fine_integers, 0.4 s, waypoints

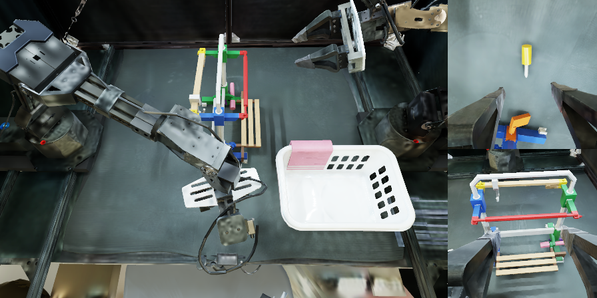R 44 -144 300, 7 94 -33, 100 -7 1, 59. L -197 12 84, 0 -2 -100, -27 96 -2, 46. Camera -399 -5 674, 50 2 -87, 1 -100 -2
4433,-14449,30003,-15084,-14203,-10813,5929,-19677,1234,8357,4322,-31058,335,4610

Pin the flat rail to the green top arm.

4436,-14449,30007,-15077,-14212,-10819,5956,-20867,1148,8739,3545,-31165,93,4472
